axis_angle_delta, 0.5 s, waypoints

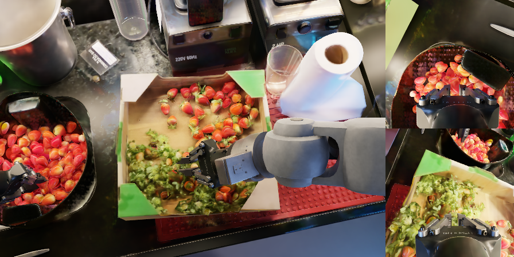R 413 -23 43, 28 57 -77, 94 -1 34, 13. L 461 279 14, 16 -26 -95, -41 86 -30, 18. Camera 229 -10 755, 35 -8 -94, -25 -97 -1

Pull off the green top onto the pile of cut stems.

right position: -0.1 0.0 0.0; rotation: -0.65 -0.19 0.74 0.4; gripper: 1.0
left position: 0.2 0.0 -0.3; rotation: -0.15 -0.72 0.67 0.4; gripper: 1.6
